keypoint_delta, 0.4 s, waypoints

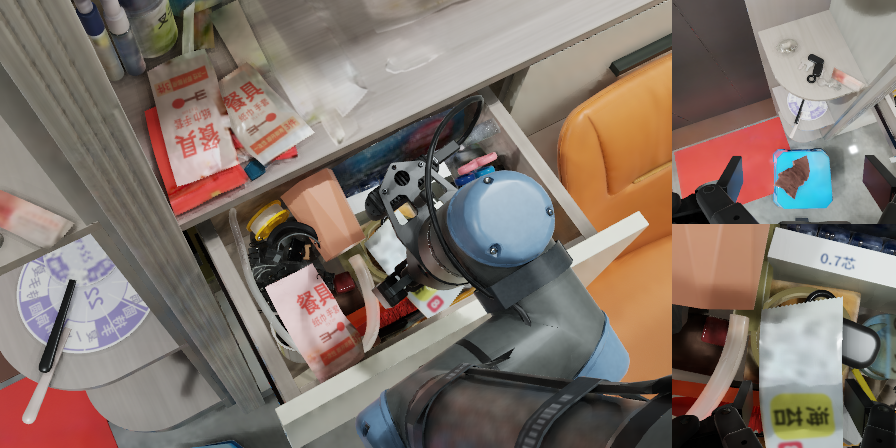R 98 811 296, -12 97 22, 78 -4 62, 70. L -409 247 10, -11 86 49, 98 2 17, 88. Camera 891, 0 92 40, 100 0 0

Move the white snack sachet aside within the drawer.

R500502501532499523469502474
